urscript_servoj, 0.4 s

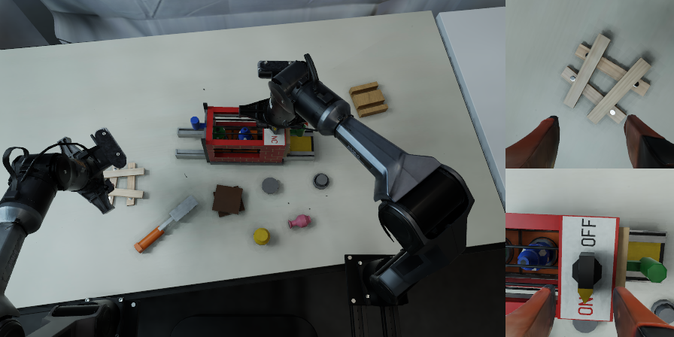R joints 30 103 -83 -4 65 40, 345 -118 169, 21 1 -98, -15 -99 -4, 37. L joints 2 82 -47 -2 45 60, 283 266 132, 28 -3 -96, -87 -44 -24, 46. Camera 6 -2 869, 32 -7 -94, -14 -99 2
servoj([0.5296, 1.7933, -1.4456, -0.0763, 1.1314, 0.7031]) # right
rq_move(161) # right
servoj([0.0301, 1.4244, -0.8273, -0.0298, 0.7923, 1.0405]) # left
rq_move(139) # left

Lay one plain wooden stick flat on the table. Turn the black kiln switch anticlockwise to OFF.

servoj([0.5346, 1.7995, -1.4618, -0.0894, 1.1482, 0.7129]) # right
rq_move(163) # right
servoj([0.0265, 1.6848, -1.0363, -0.0232, 0.9306, 1.3255]) # left
rq_move(141) # left
